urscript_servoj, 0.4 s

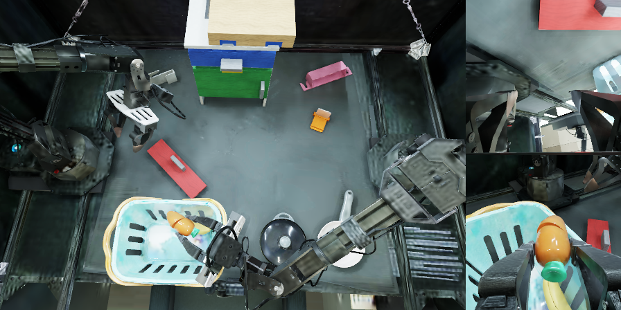R joints 36 35 -6 -94 63 118, -191 113 168, 45 87 -17, 89 -46 1, 34. L joints 29 -8 38 -18 87 -15, 23 291 120, -50 25 -83, -62 -77 14, 63. Camera -244 3 777, 34 2 -94, 3 -100 -1
servoj([0.6315, 0.6099, -0.1075, -1.6479, 1.1017, 2.0582]) # right
rq_move(121) # right
servoj([0.5124, -0.1331, 0.6679, -0.3185, 1.5162, -0.2564]) # left
rq_move(3) # left

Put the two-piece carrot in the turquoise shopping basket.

servoj([0.6442, 0.6103, -0.1102, -1.6509, 1.1039, 2.0645]) # right
rq_move(255) # right
rq_move(0) # left
